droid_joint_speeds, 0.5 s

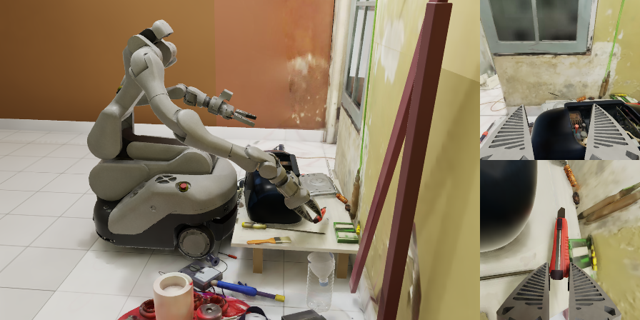R joints -15 -36 -48 -53 -18 2 31, 701 -254 249, 59 27 -76, 81 -14 57, 36. L joints 108 -1 -4 -160 -2 33 -3, 408 246 515, 93 1 -37, 0 -100 -1, 119. Camera 549 -1830 1065, -9 93 -34, 99 10 0

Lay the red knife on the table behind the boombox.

[0.13, 0.33, -0.11, 0.49, -0.07, 0.12, -0.17, 1.00, 0.00, 0.00, 0.00, 0.00, 0.00, 0.00, 0.00, 0.01]
